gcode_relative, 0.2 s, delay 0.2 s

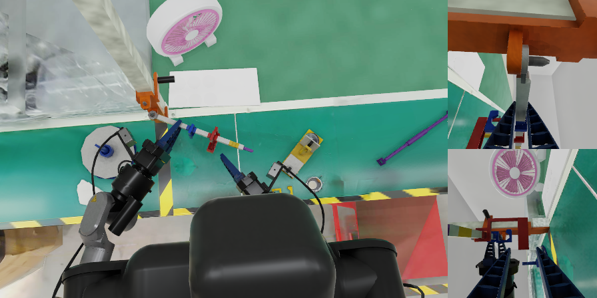R 277 -9 105, 82 57 -2, -2 -1 -100, 38. L 365 102 182, 77 -63 -1, 6 6 100, 14. Camera 129 3 1147, 17 -1 -99, -8 -100 0

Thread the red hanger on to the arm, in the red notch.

T1 G91 G1 X-0.4 Y-0.1 Z1.9 A-0.1 B-0.6 C0.5 S37.4
T2 G91 G1 X0.0 Y0.0 Z0.0 A0.0 B0.0 C0.0 S0.0
